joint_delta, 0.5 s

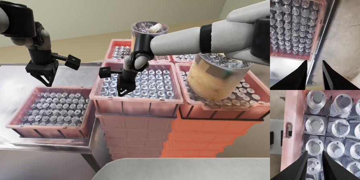R joints -79 10 -84 -83 46 41 -35, 465 124 1008, -2 36 -93, 100 7 1, 23. L joints -105 64 -104 -95 13 28 -70, 423 371 1110, -5 21 -98, -98 -18 1, 23. Torso joints 709. Base. Camera 65 62 1432, 70 0 -71, 0 -100 0

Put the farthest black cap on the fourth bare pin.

R437656548408641579571499 L500500500500500500500499 B500500500
